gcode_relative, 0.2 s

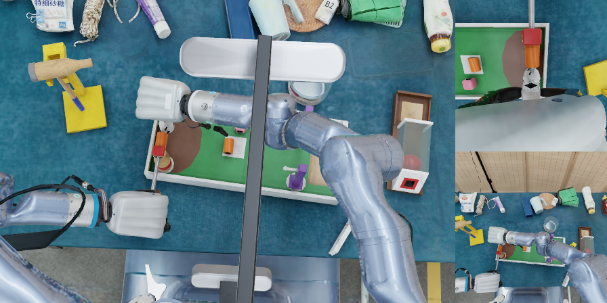R 420 157 158, 0 1 -100, 9 100 1, 23, tips -6 97 114, -22 114 143, -25 79 89, -39 79 74, -58 82 68. L 210 176 132, 0 4 -100, -9 -100 -4, 25, tips 3 96 120, 24 117 144, 24 77 86, 39 75 74, 56 75 66. Camera 32 7 1244, 28 2 -96, 6 -100 0

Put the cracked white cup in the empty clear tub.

T1 G91 G1 X13.8 Y-33.0 Z2.2 A-0.2 B0.4 C-3.1 S0.0
T2 G91 G1 X0.0 Y0.0 Z0.0 A0.0 B0.0 C0.0 S0.0
